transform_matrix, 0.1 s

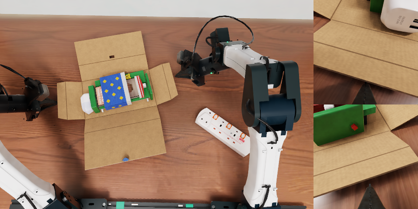R 458 -69 45, 4 79 -61, 100 -3 3, 0. L 344 376 34, 31 -68 -66, -90 -44 3, 0. Camera 43 1 750, 39 1 -92, 2 -100 -1
right matrix: -0.010 0.999 0.041 0.458 0.609 -0.026 0.793 -0.069 0.793 0.033 -0.608 0.045; gripper: 0.000
left matrix: 0.310 -0.898 0.311 0.344 -0.584 -0.439 -0.683 0.376 0.750 0.030 -0.661 0.034; gripper: 0.000

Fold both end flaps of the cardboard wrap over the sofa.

right matrix: 0.026 0.999 0.035 0.453 0.630 -0.043 0.775 -0.078 0.776 0.002 -0.631 0.030
left matrix: 0.308 -0.891 0.335 0.346 -0.591 -0.455 -0.666 0.389 0.745 0.007 -0.667 0.030
